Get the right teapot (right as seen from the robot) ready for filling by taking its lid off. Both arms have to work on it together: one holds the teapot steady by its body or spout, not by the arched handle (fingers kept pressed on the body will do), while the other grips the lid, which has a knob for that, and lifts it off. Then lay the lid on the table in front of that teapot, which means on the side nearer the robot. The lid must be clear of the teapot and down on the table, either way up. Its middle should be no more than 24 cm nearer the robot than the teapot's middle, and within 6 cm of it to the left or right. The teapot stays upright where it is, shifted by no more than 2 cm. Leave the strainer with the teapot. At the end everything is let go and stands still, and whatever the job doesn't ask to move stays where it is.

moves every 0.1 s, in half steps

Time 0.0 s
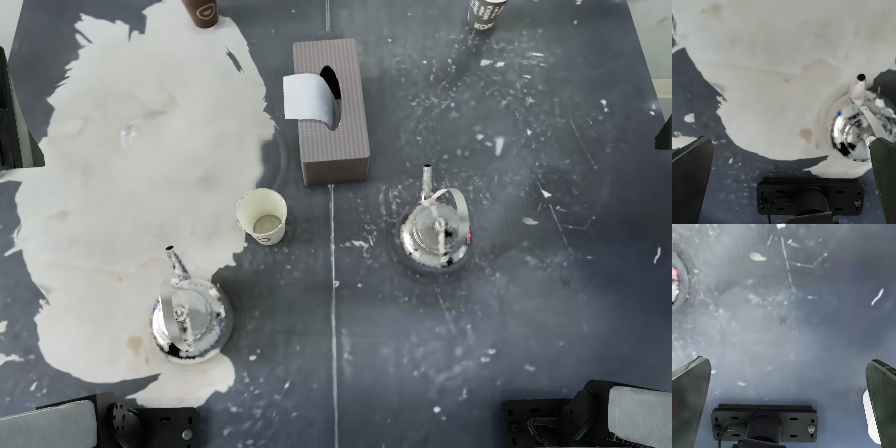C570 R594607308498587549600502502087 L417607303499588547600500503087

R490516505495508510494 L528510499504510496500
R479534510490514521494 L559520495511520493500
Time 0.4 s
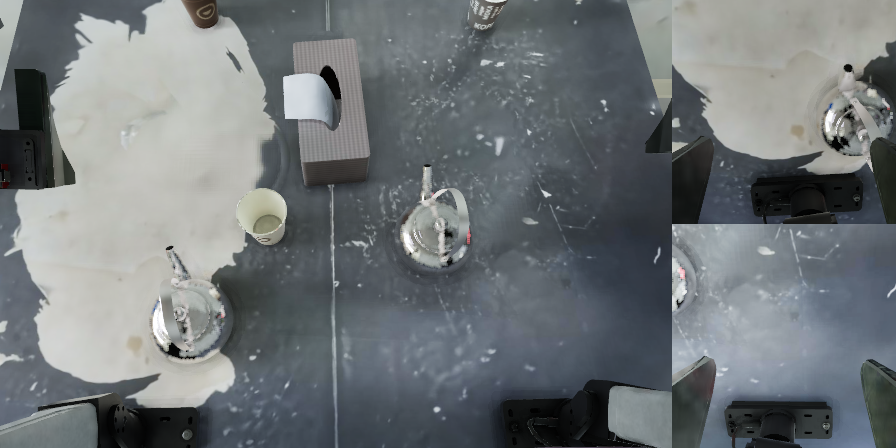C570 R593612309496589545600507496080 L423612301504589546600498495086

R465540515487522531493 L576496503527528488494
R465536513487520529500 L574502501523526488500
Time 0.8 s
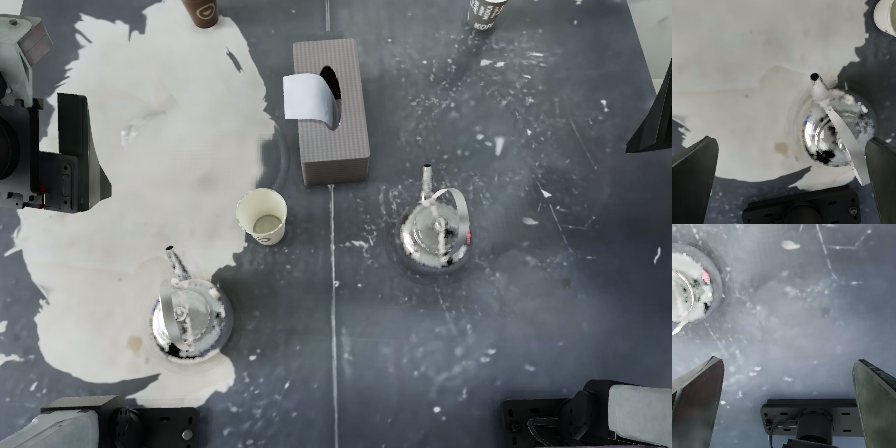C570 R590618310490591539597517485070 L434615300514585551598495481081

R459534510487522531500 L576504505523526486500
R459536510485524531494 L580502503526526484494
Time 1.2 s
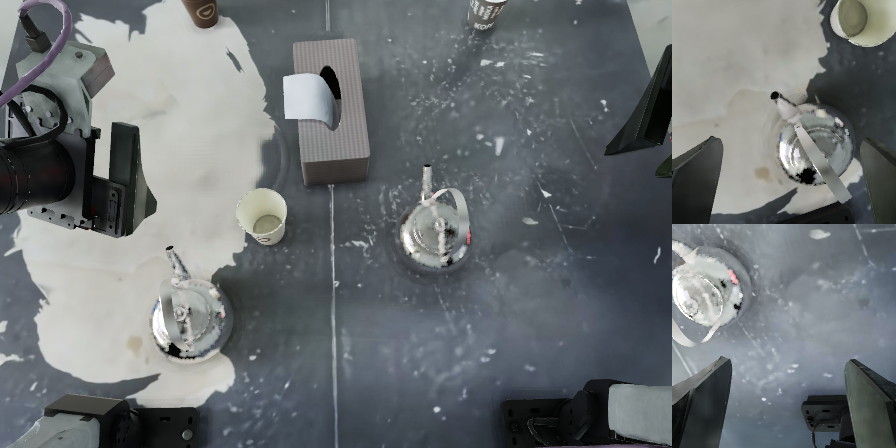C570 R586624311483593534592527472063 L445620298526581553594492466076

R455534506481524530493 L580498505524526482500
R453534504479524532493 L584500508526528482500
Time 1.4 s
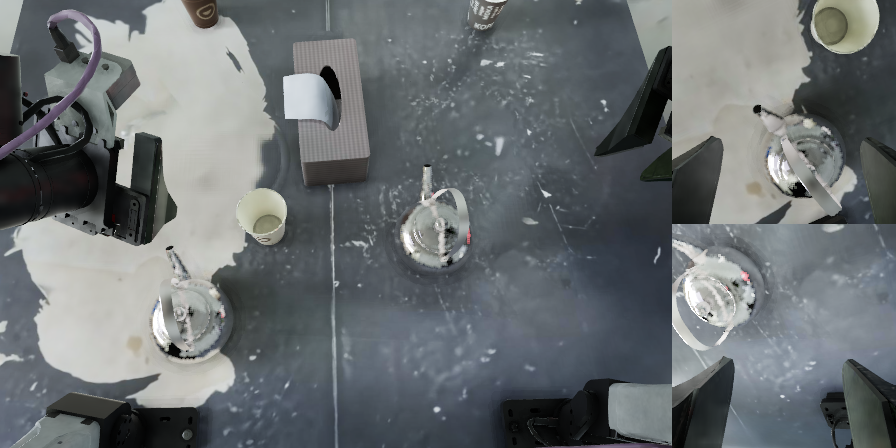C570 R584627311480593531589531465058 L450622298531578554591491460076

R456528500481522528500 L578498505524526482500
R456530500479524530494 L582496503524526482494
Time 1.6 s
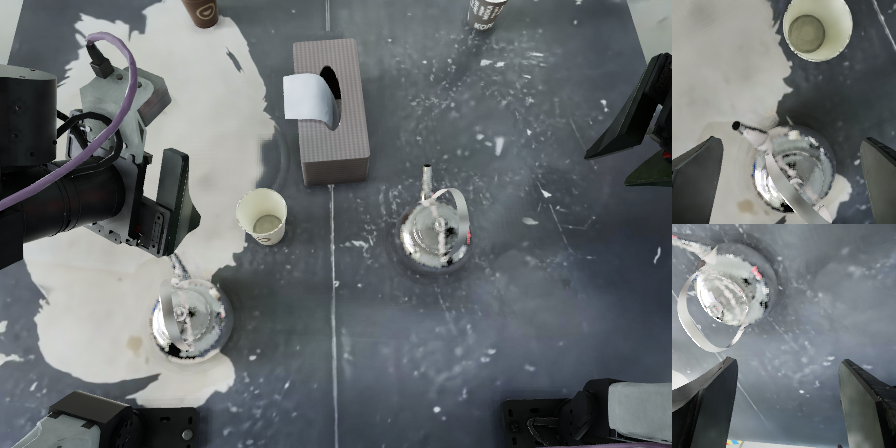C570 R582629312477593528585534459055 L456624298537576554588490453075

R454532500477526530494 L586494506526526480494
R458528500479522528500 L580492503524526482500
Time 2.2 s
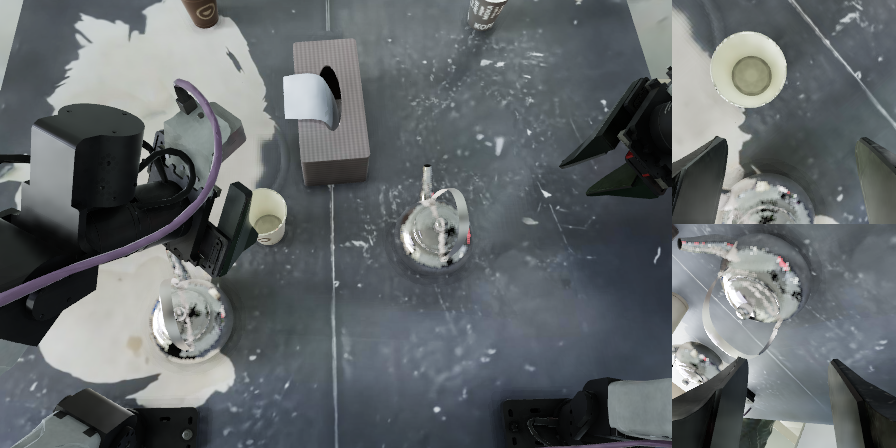C570 R576637312468592520570538440044 L473631296553568551575490435069

R456526494473526528494 L590488506526528478493
R459524490474524526500 L586490506524526478495
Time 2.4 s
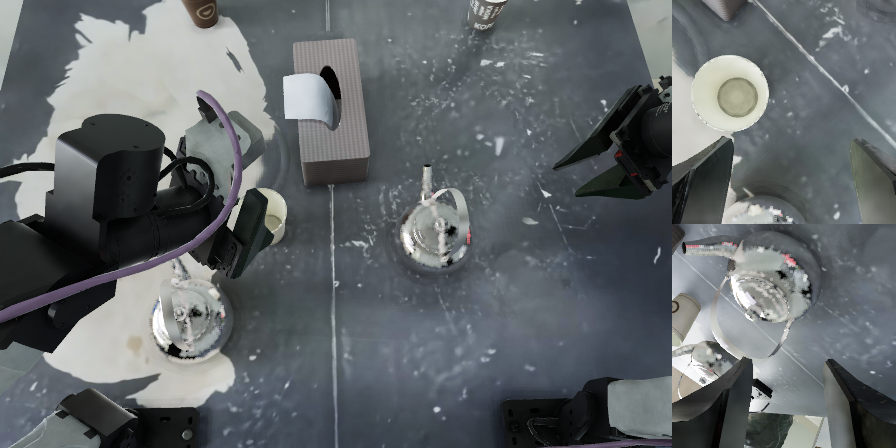C570 R575639312465592518565538434039 L479633296559564550570490430064

R457524490472524526494 L590494506524528478495
R457524490471526528494 L593498510524530478495
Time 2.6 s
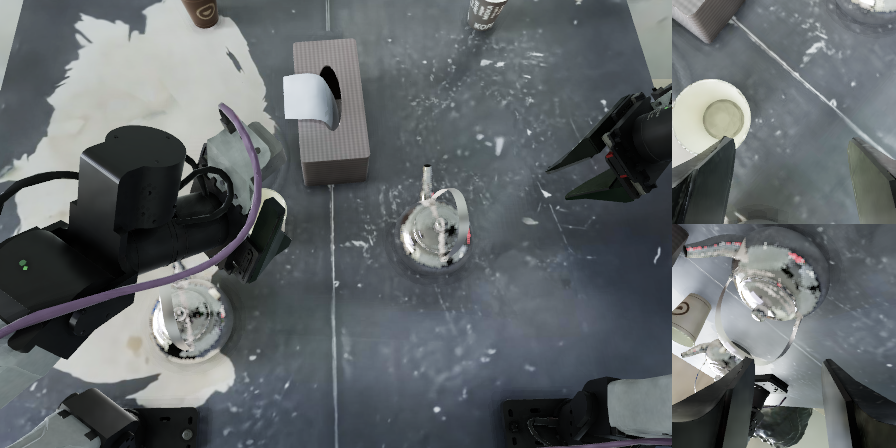C570 R573641311462591515559537429035 L484634296564560549566491425061

R459522490472524526500 L587500510522528482500
R459522488470526525500 L592500508522528482500
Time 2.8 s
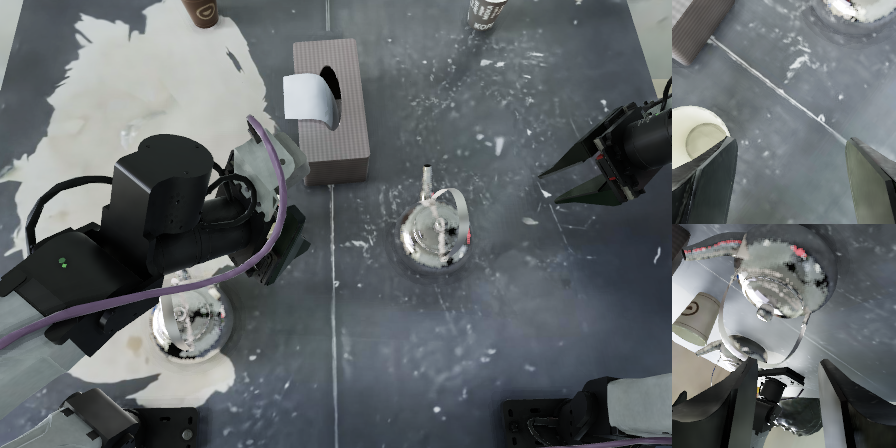C570 R571644311459590513553535423034 L490637296568557546561491421060

R459520490470526525500 L595498511524530480500
R461518486470524523500 L586496508524528480500
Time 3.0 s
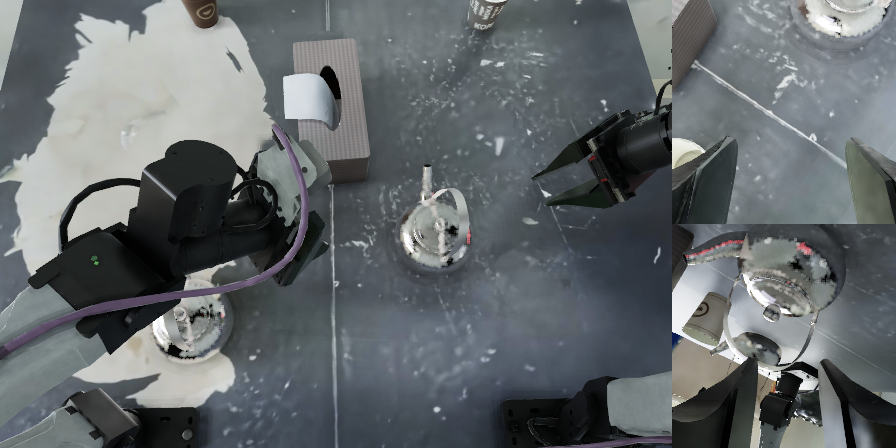C570 R569646311456589510547533418034 L496640296572554543555492417059

R461518486468524525500 L587500510524528480500
R459520484466526525500 L591498510524530480500
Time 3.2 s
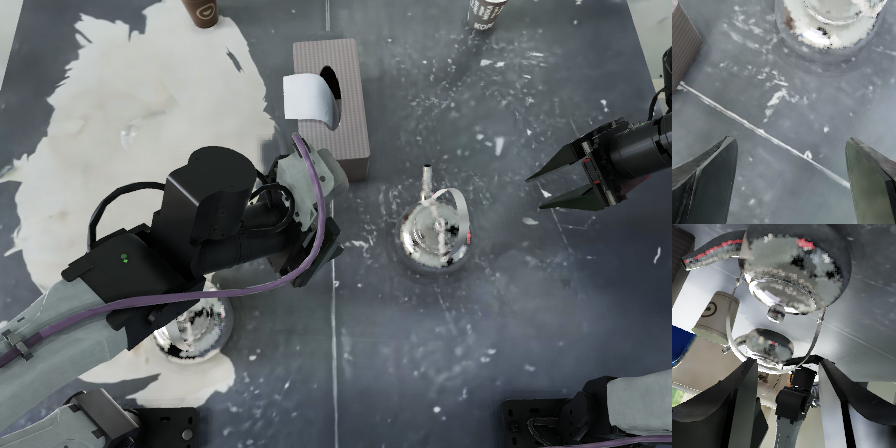C570 R568648310453588508542530414034 L501642296576552540551493414059

R461518484468524523500 L589494510524528482500
R461516482468524523500 L589500512522528482500
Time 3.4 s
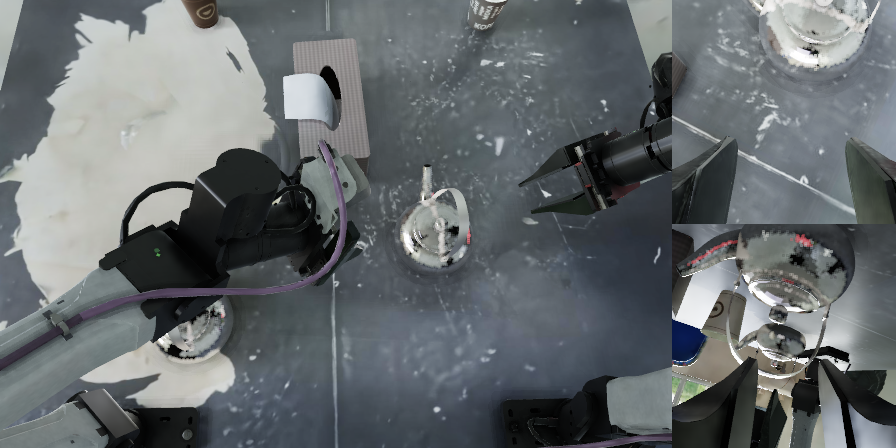C570 R566650309451587505536525410034 L507645297579549537545494411059

R463514485468526523500 L591502514522528482500
R463514485466526523500 L589504514522526482500
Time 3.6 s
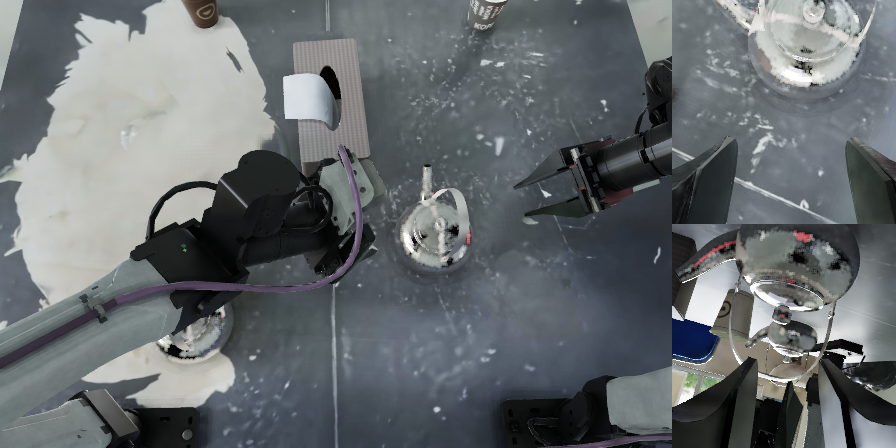C570 R565652309448585503530522407034 L513649298581548534541495409059

R465514485466524521500 L587500514522526482500
R467510485468522521500 L581486515522522480500
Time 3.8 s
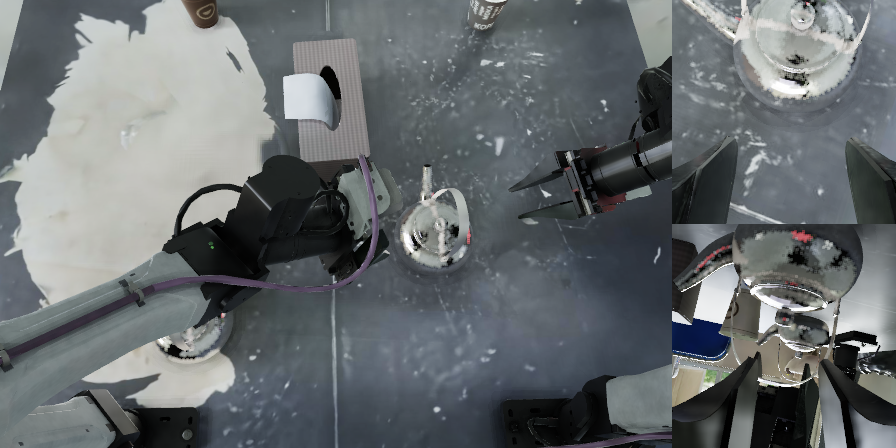C570 R564653308446584501524517404034 L517653298583547530536496407059

R469508483470520519500 L577476517522520480500
R471506483472516518500 L571466518522518480500
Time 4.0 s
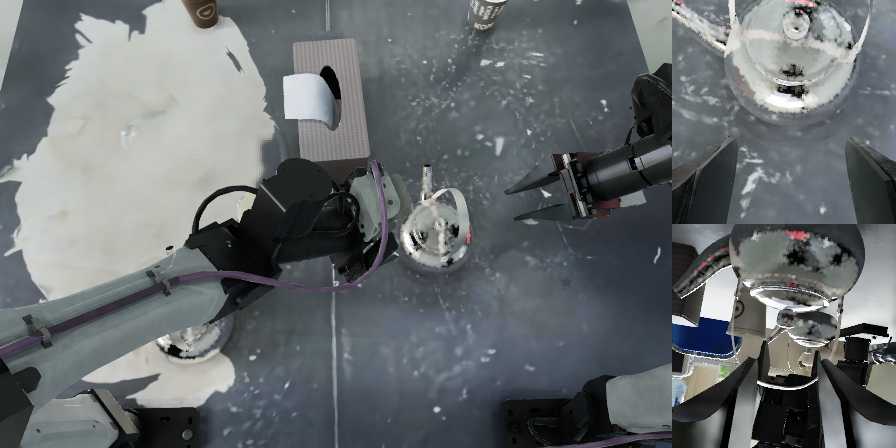C570 R563654308444583500519513403034 L521656299585545528533497406059

R475500486477512514500 L557456515520516480500
R477498486479510514500 L551456513518514482500
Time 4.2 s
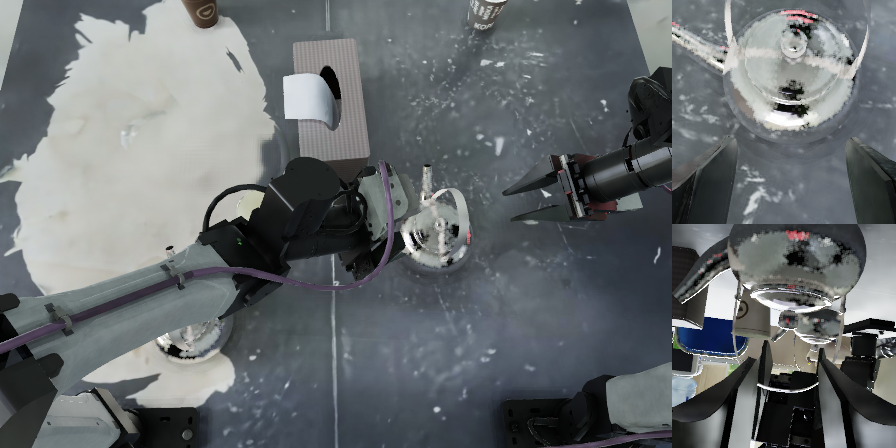C570 R562655308443582499517511402034 L523656300586543528531499405059

R477498484481510514500 L547462510516514483500
R478500482481508514500 L547468510513512485500
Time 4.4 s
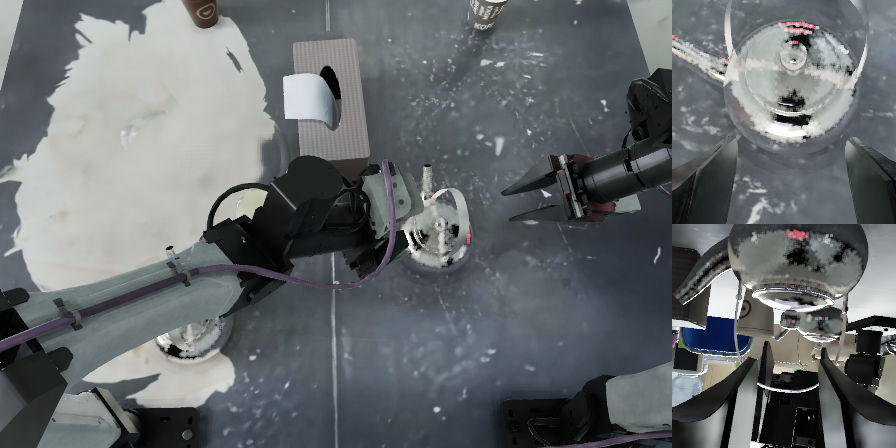C570 R562655308442582499515509402034 L525656300587541527530499405059

R478500482479508514500 L545470508513512487500
R479498484481508512500 L544470506513512487500
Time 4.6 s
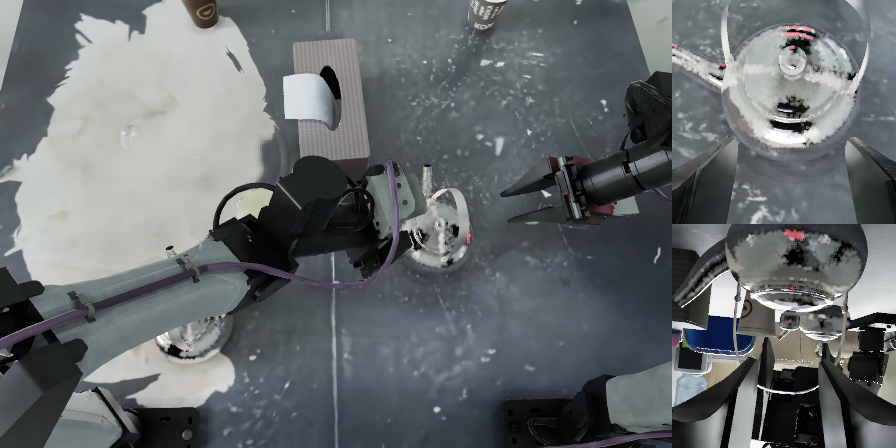C570 R561656308441581498514508401034 L526657301588541526529500404059

R479498484481508512500 L544468506513512487500
R478498482481508512500 L541470508513512487500
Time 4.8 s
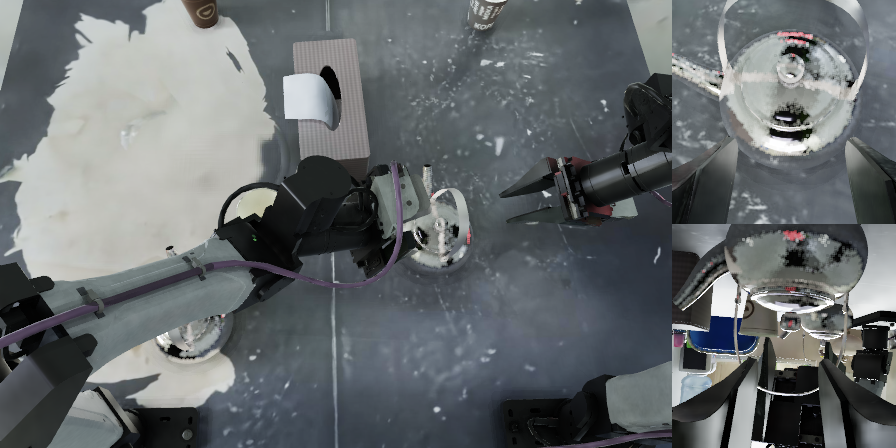C570 R561656307441581498512507401034 L528657301588540526528500404059

R479496484483506513500 L538470505511510489500
R479496484483504513500 L532466505511510489500
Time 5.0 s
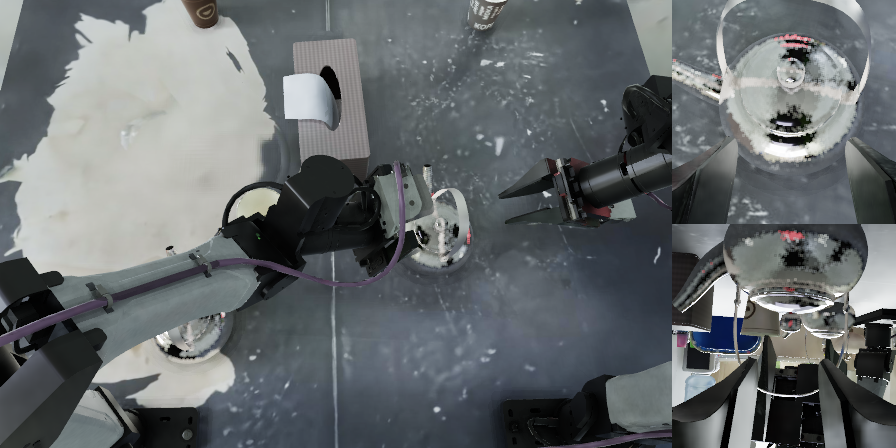C570 R561656307441581498511506401034 L528657301588540525527501404059

R481494486485502511500 L528464503511508489500
R483494484485502511500 L528464503511508489500
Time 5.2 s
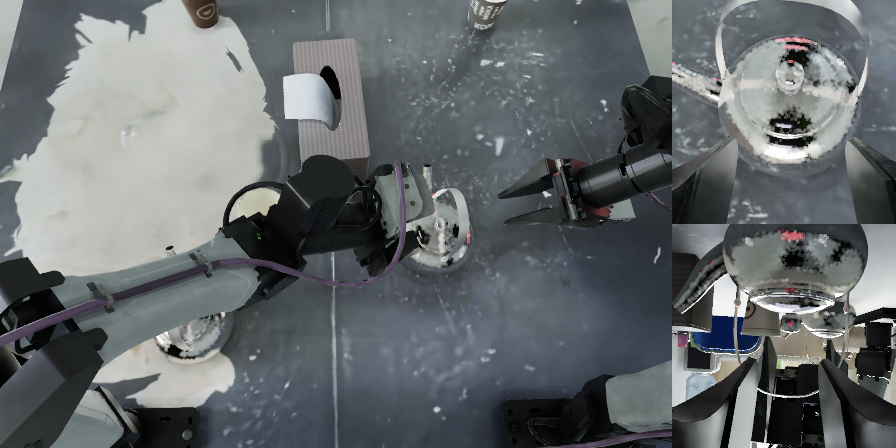C570 R561657307441580497511505401034 L529657301589539525527501404059

R483492484487502511500 L526466502511508489500
R483492484487502511500 L526466502511508491500
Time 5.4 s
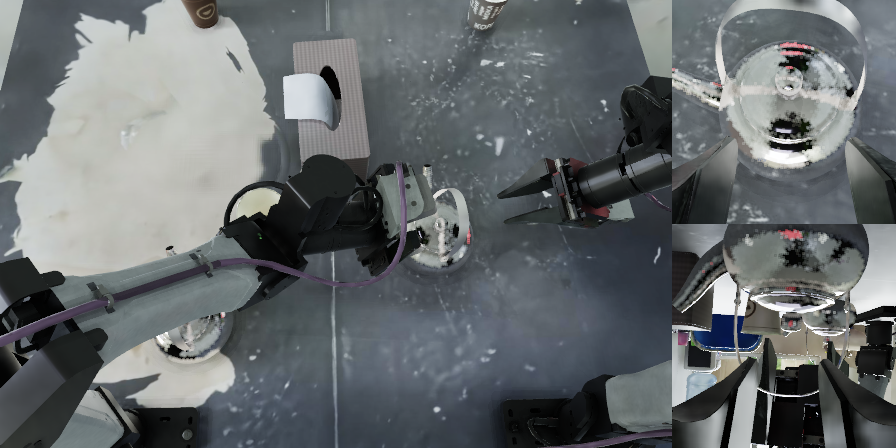C570 R560657307440580497511505401034 L530656301589538525526502403059

R485494485487502509500 L522472502509506491500
R489496485487502507500 L514482501505504494500
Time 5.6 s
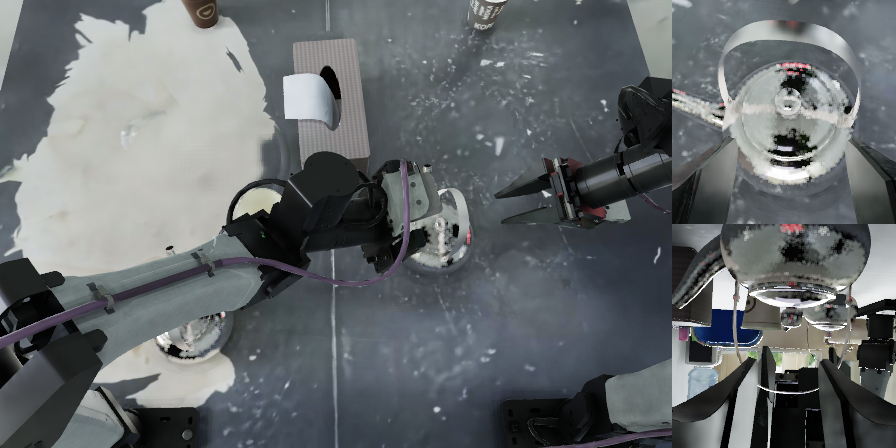C570 R559656307438578496510503401034 L532653302591535524524504403059

R493496487490502505500 L506494501
R497498490494502503500
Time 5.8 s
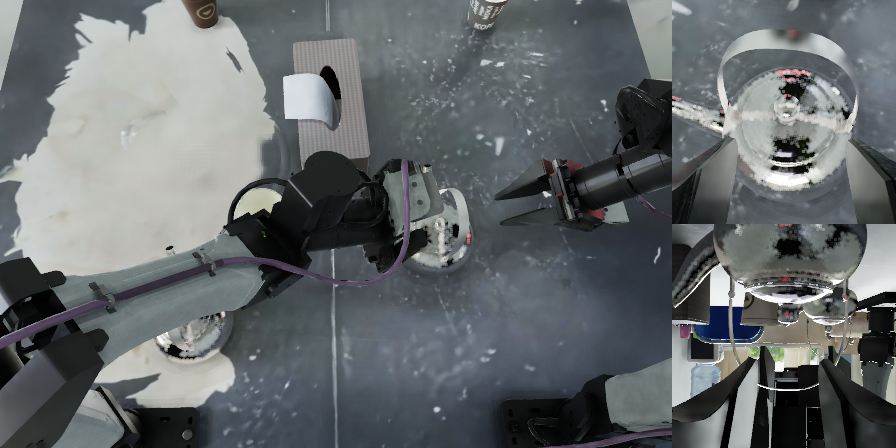C570 R559656306437577495510501400034 L532653302591534523524504403059

R499498492
R500500496
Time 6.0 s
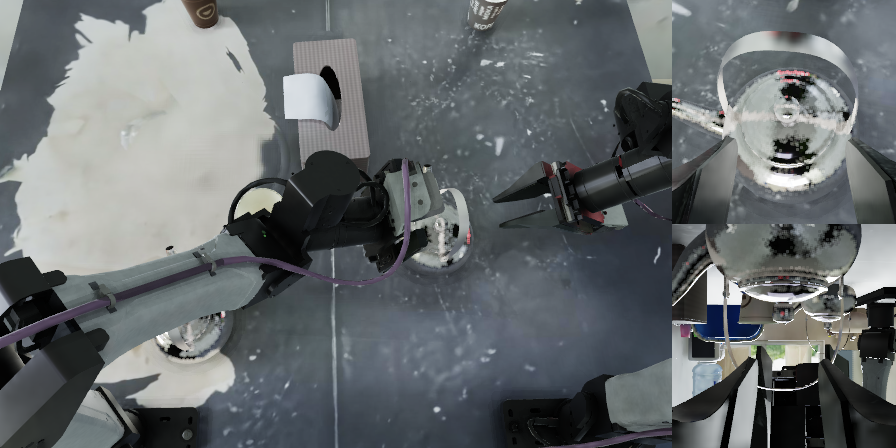C570 R558656305436577494509500400034 L532653302591534523523504403059

hold
hold
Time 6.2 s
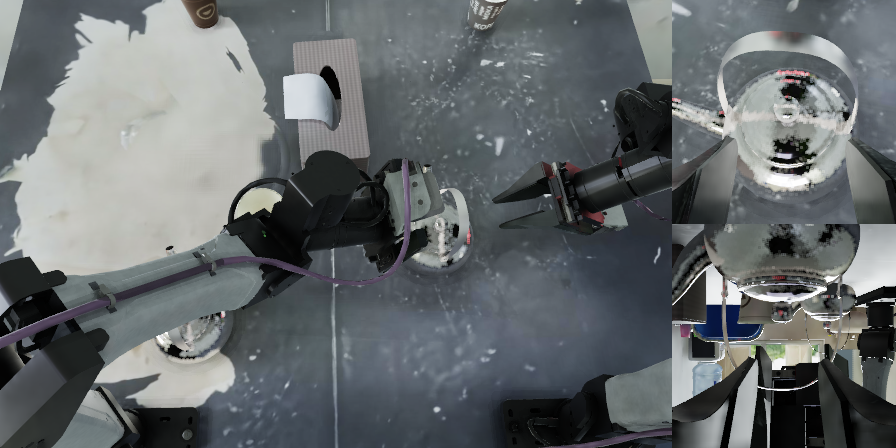C570 R558656305436577493509499400034 L532653302591534523523504403059

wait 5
L498504500
hold
hold
L498504500
hold
hold
R496502502 L498506500
R490506501 L498508502
R488508503 L500510502
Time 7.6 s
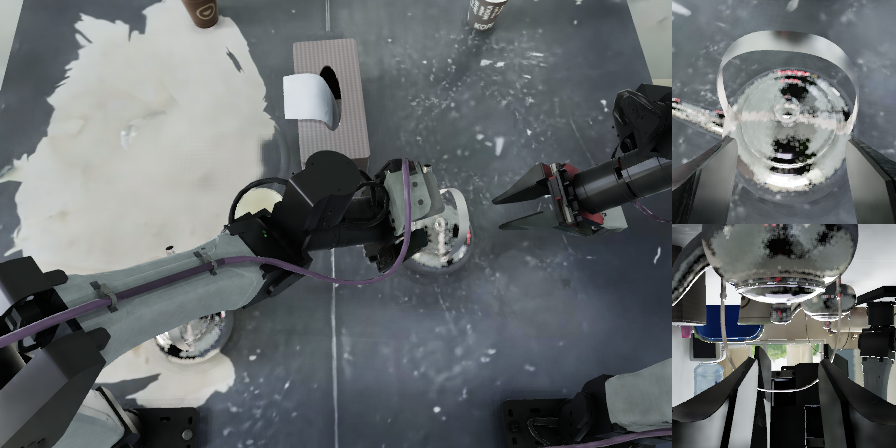C570 R558656305436577493509498400034 L532653302591534523523504403059

R484508505 L500512502
R481508506 L500510504498500502500
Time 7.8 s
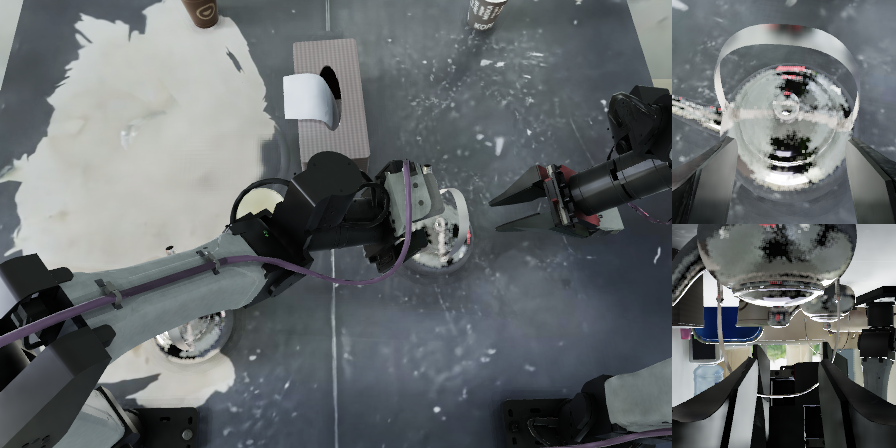C570 R557657305436577492509498400034 L532655302591535523523503403059

R483508509 L502508504
R483506509 L501508506
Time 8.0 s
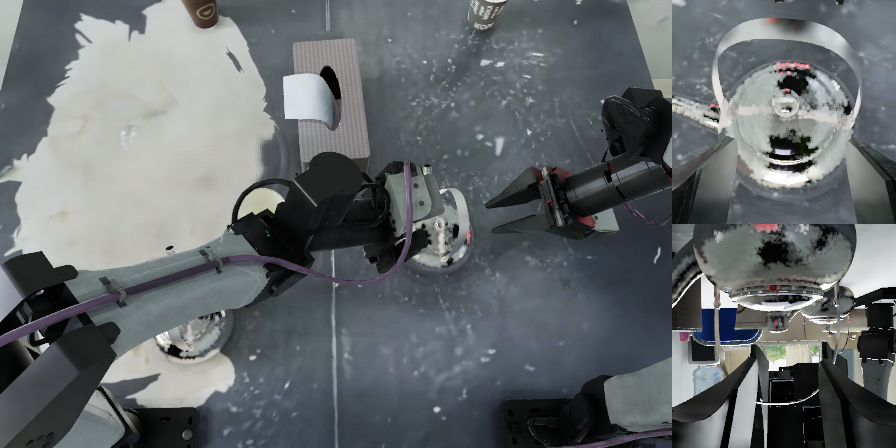C570 R556658304436577492509497400034 L532656302591536523523503403059

R481506510506498499500 L503508506500500502500
R481506508506498499500 L503506506
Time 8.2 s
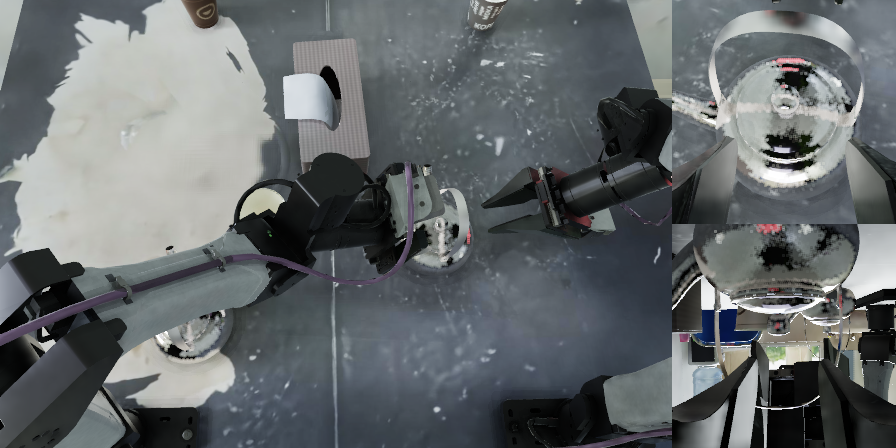C570 R555659304437577492510497401034 L532657302590537523523502403059

R481506508506500499500 L503504506
R483508509 L501508506500500502500
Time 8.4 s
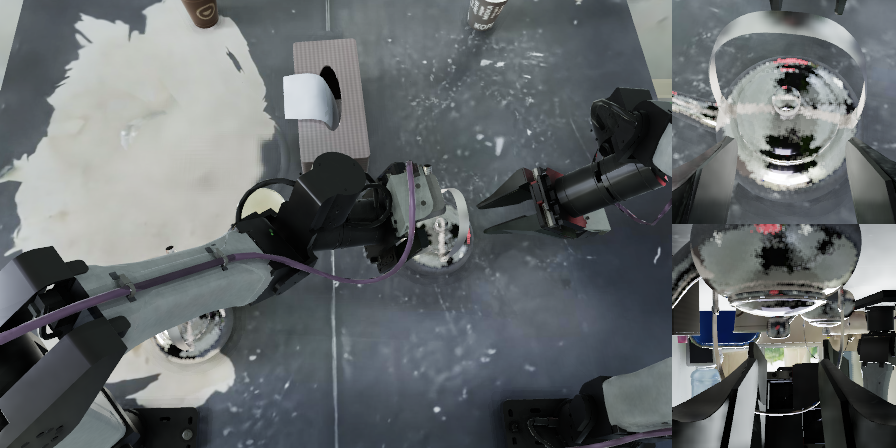C570 R554659304437577491510497401034 L533657302590537522523502403059

R483508511506500499500 L501510506
R481506510508500501500 L503510506
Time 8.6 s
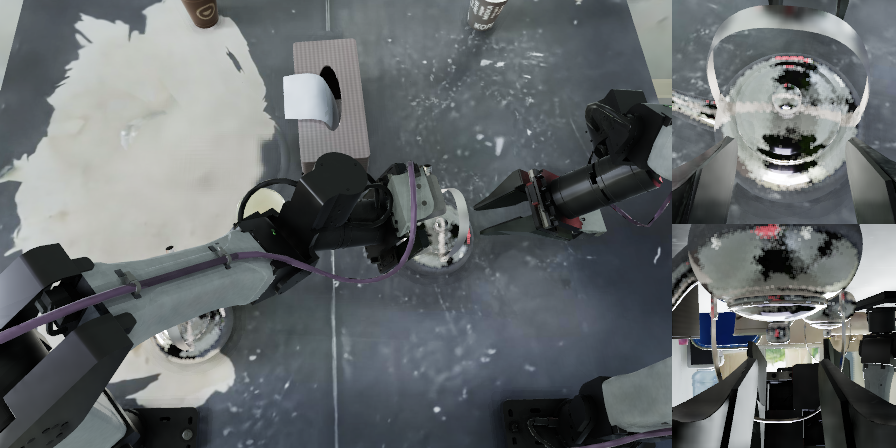C570 R552660304437577491510497401034 L533659302590538522523502403059

R481506510508500501500 L501510506500500502500
R483506509508500501500 L501508508
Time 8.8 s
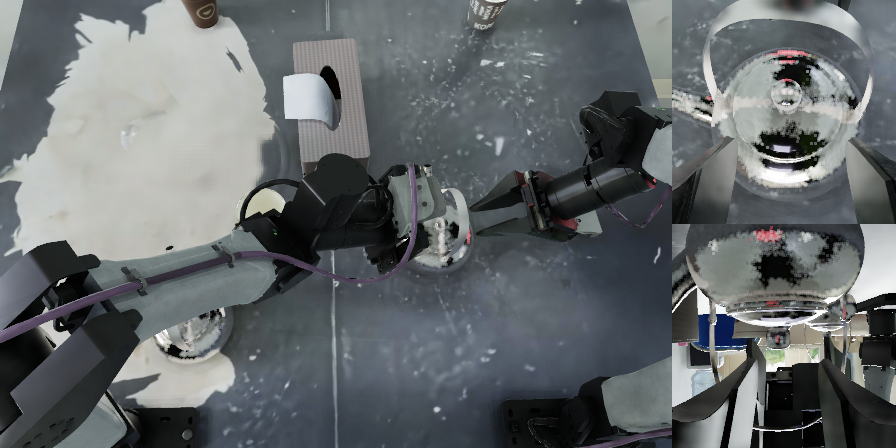C570 R551661304437577491510497401034 L533660302590539522523501403059

R481504510508500501500 L503506508
R479502512508500501500 L503506506500500500500
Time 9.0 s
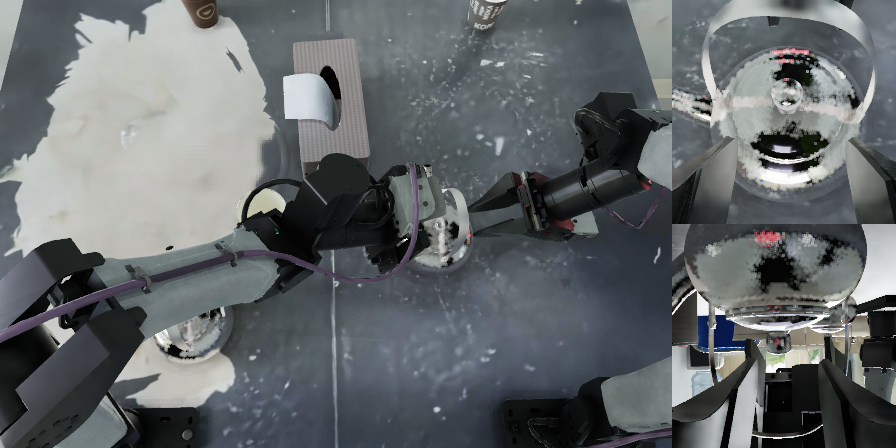C570 R550662304438578491510497401034 L533661302589539522523501403059

R479502512508500501500 L501506506
R479502512508500501500 L501504506500500500500
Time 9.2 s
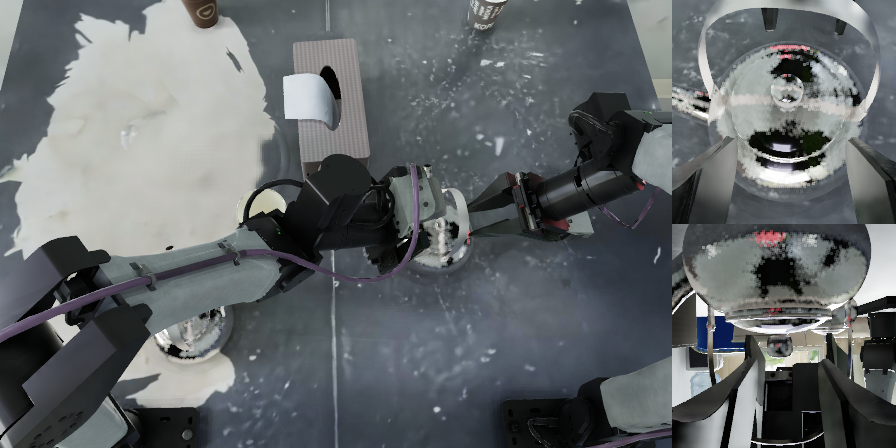C570 R549662304438578491510497401034 L533662302589540521523500403059

R479504510508500501500 L501504506
R481502510508500501500 L504504504
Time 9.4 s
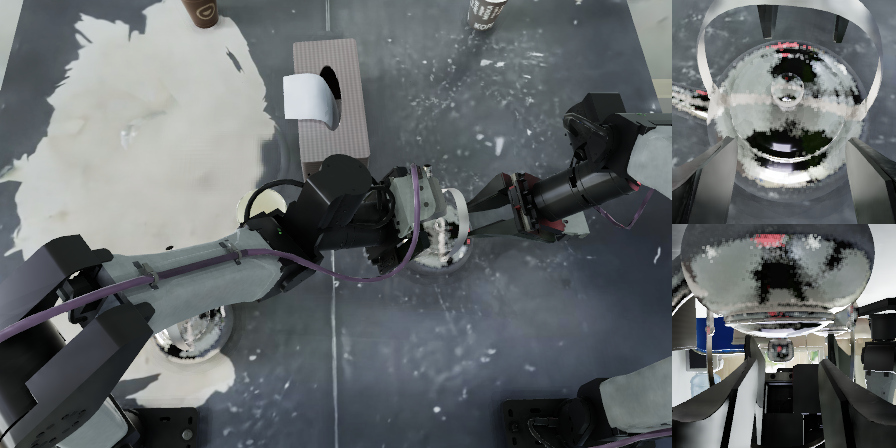C570 R548663304438578491510497401034 L533663302589541521523500403059

R479502510508500501500 L502506504500500500500
R479500510508500501500 L502504504
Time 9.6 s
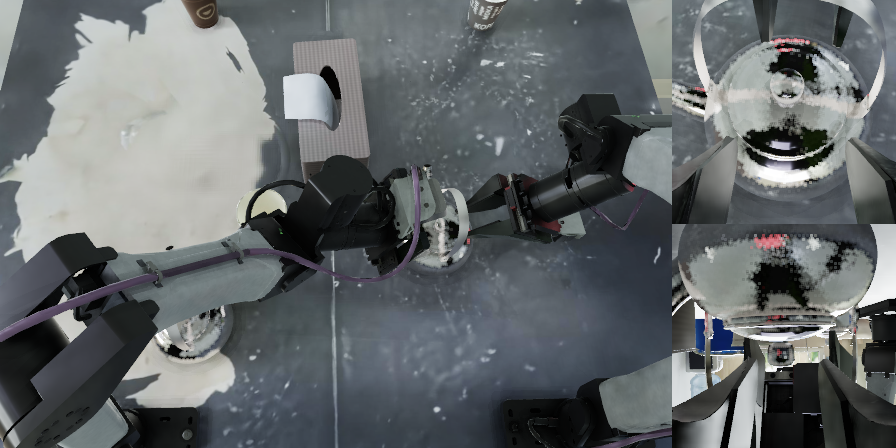C570 R547664304438578491510497401034 L533664302589541521523500403059

R479500510508500503500 L502502504
R479500510508500503500 L502502504500500500500
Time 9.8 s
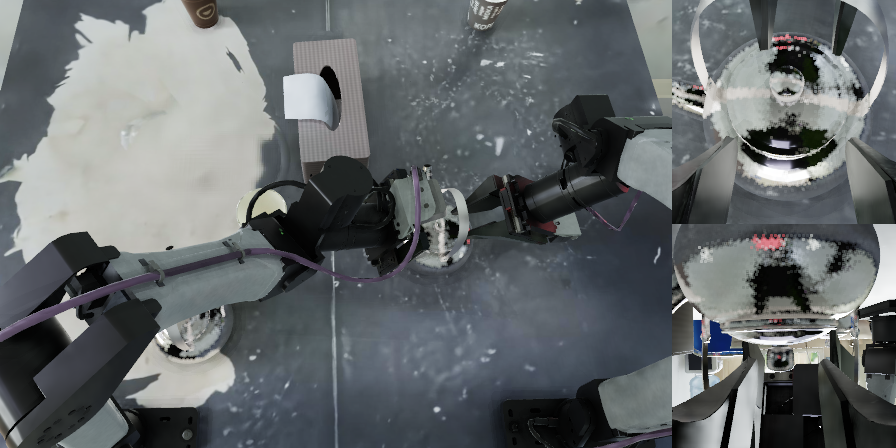C570 R546664304438578491510496401034 L533665302588542521523500403059

R479498510508500503500 L502502504
R479498510508500503500 L502502504
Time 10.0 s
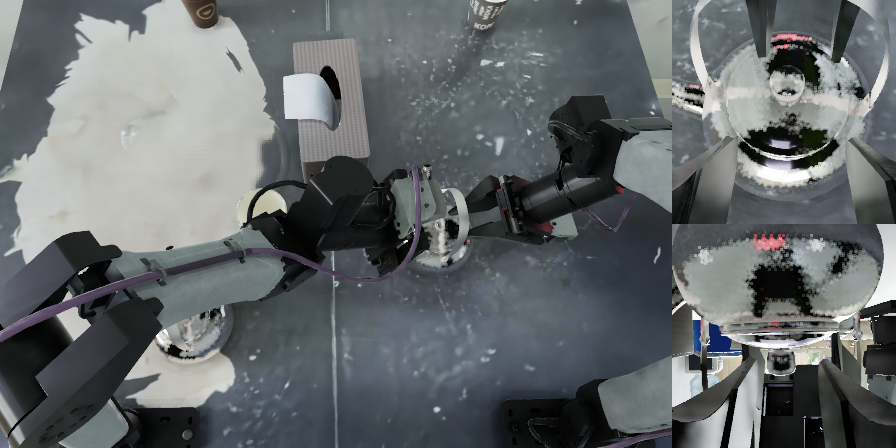C570 R544665304438578491510496401034 L533665302588542521523499403059

R477498510508500503500 L502504504
R475498510508500503500 L502504504
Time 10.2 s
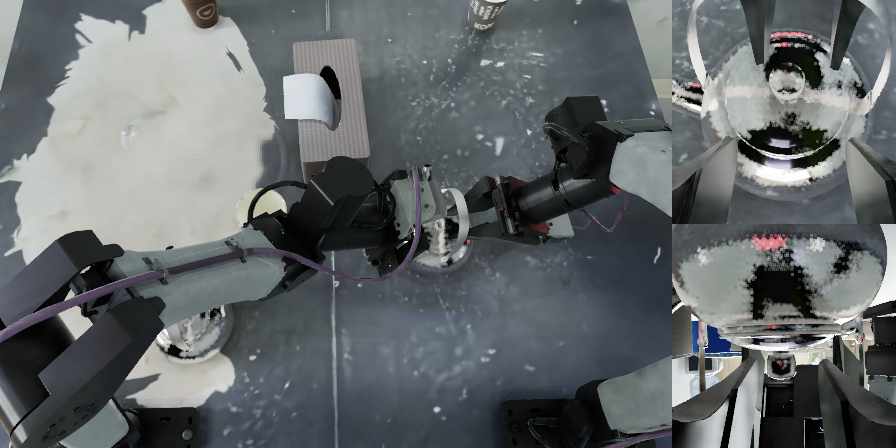C570 R543665304438578491510496401034 L533666302588542521523499403059

R475496510508500503500 L502502504
R477496510508500503500 L502500504502500500500
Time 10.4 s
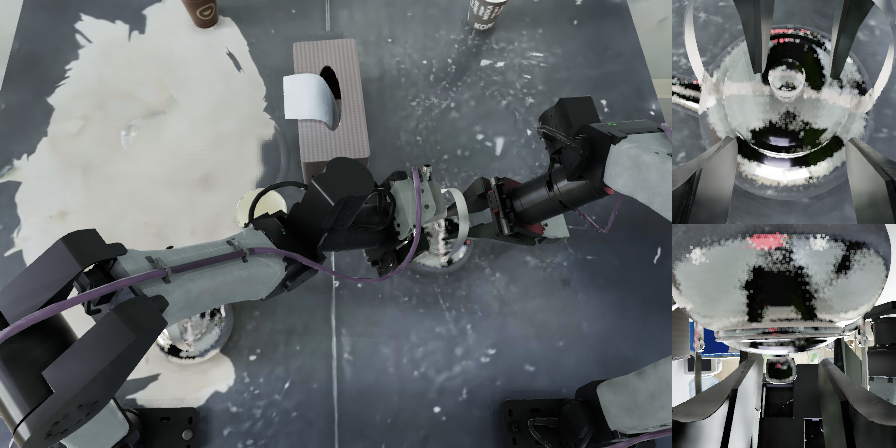C570 R542665304438578491510496401034 L533666302588543521523499403059

R477494510510500503500 L502498504
R479494510510500503500 L502500504
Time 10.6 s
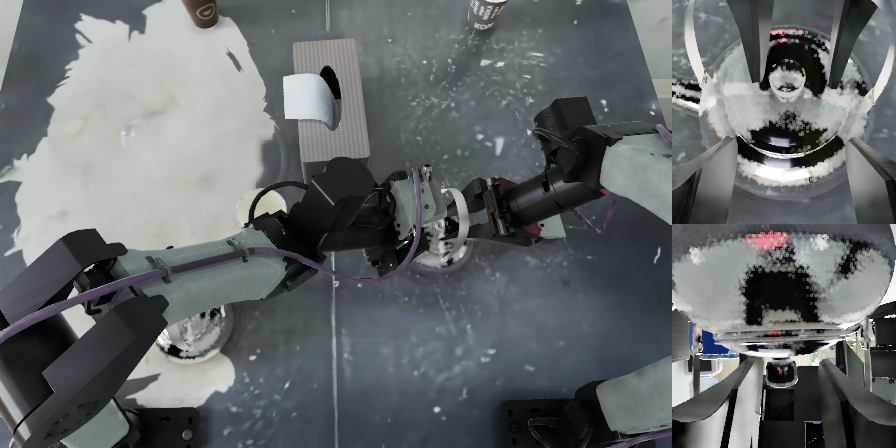C570 R541666304438578491510496401034 L533666302588543521523499403059

R483492511510500503500 L500502504
R487490511510500503500 L499504506500500500500
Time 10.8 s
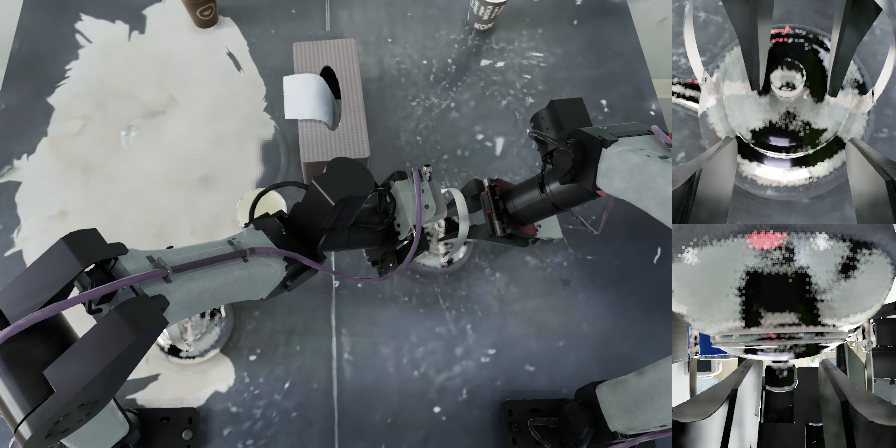C570 R540666304438578491510496401034 L533666302588543520523499403059

R491490511510500503500 L497506506
R491490509510500503500 L500508504
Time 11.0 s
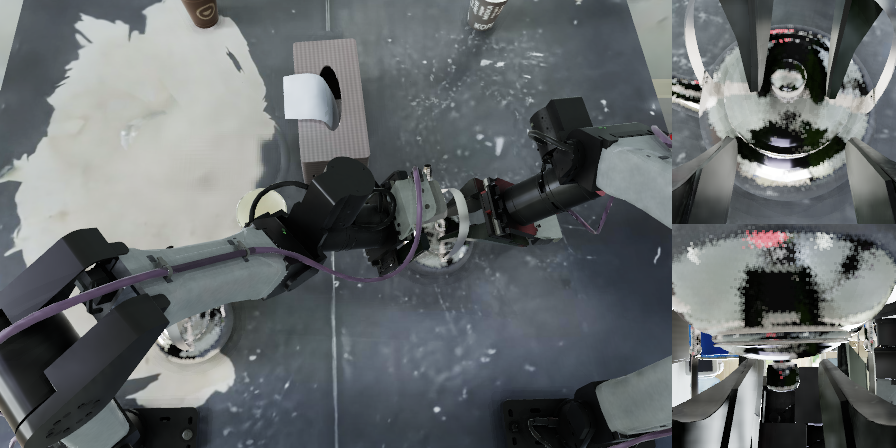C570 R540666304438578491510496401034 L533666303588543521523499403059

R491490509510500503500 L500510502
R491490509510500503500 L498512500500500502500
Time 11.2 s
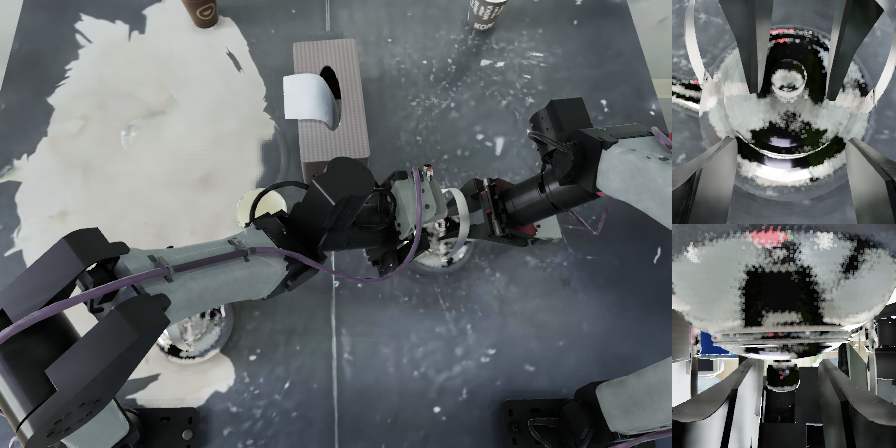C570 R540666304438578492509497400034 L533666303588543520523499403059

R493490509508498503500 L498516502
R495494508 L496518500498500504500
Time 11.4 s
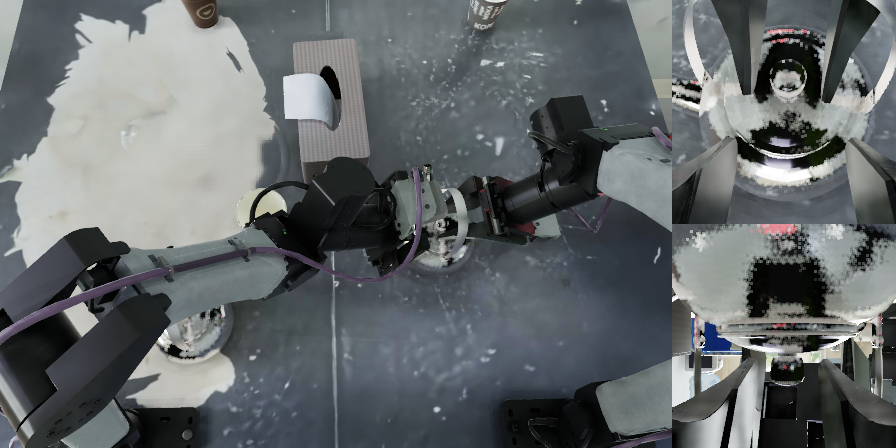C570 R539665305438578493510499400034 L533666303588542520523499403059

R498498504 L496520502
R498498504 L494522501
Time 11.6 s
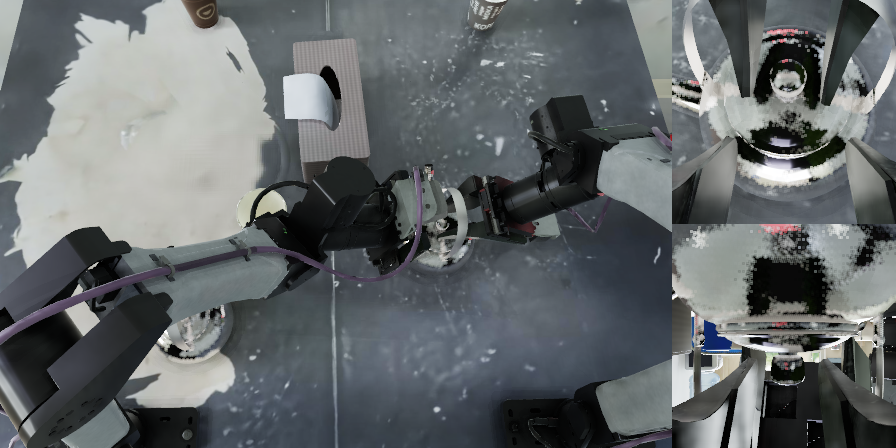C570 R539665305437578494510500400034 L534666303588542520523499403059

R500500500 L500500500500500500500
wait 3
R500502500500500500494 L498504502
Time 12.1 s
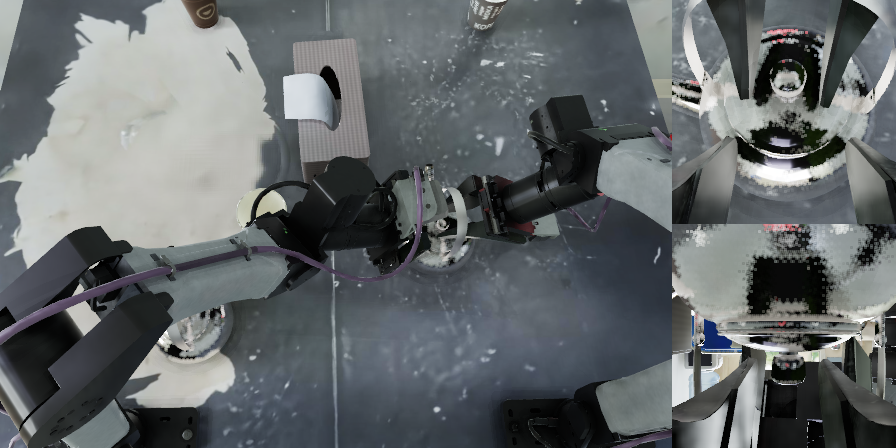C570 R539665305437578494510500400033 L534666303588542520523499403059

R500502500498500500494 L498506502
R500502500498500500468 L498506502
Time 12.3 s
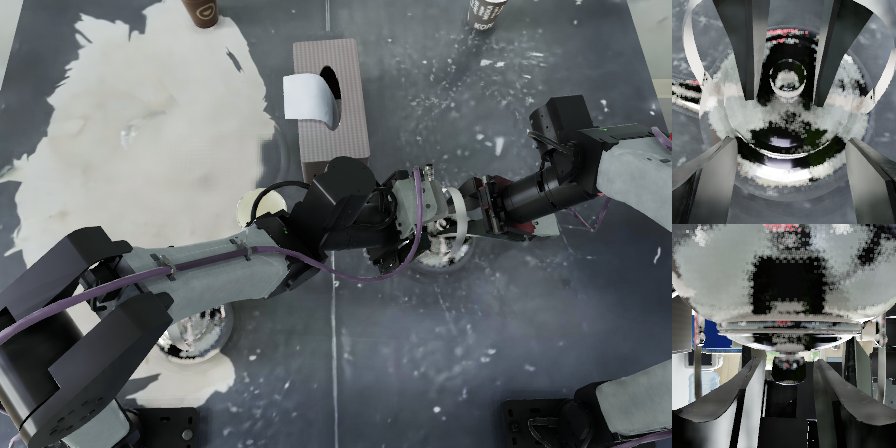C570 R539665305437578494510500400023 L534666303588542520523499403059

R500502500498500500471 L498506500
R500502500498500500483 L500506500
